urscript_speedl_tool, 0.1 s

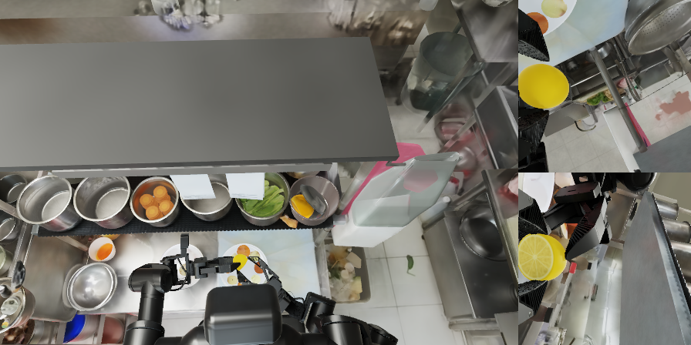R -62 1242 247, -78 -17 61, 63 -26 73, 51. L -69 1241 250, 98 10 15, 16 -89 -44, 60. Camera 1411, 0 90 45, 100 0 0

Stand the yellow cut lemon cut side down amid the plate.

speedl(in_tool([0.003, 0.002, 0.000, 0.00, 0.00, 0.00]), a=5) # right
rq_move(130) # right
speedl(in_tool([-0.012, -0.016, -0.009, 0.05, -0.04, -0.01]), a=5) # left
rq_move(115) # left
